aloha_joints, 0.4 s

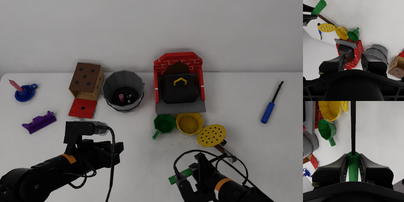R joints 38 73 -33 -7 20 -75, 241 -121 132, 46 31 -83, -74 -39 -55, 19. L joints -22 73 -47 -37 29 6, 288 96 221, 48 -52 -70, 21 85 -48, 34. Camera 143 -3 776, 44 0 -90, 0 -100 0
[-0.389, 1.279, -0.818, -0.649, 0.515, 0.097, 0.34, 0.668, 1.276, -0.575, -0.128, 0.343, -1.307, 0.19]

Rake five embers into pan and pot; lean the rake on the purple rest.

[-0.295, 1.340, -0.896, -0.927, 0.686, 0.045, 0.34, 0.638, 1.271, -0.504, -0.271, -0.088, -1.145, 0.00]
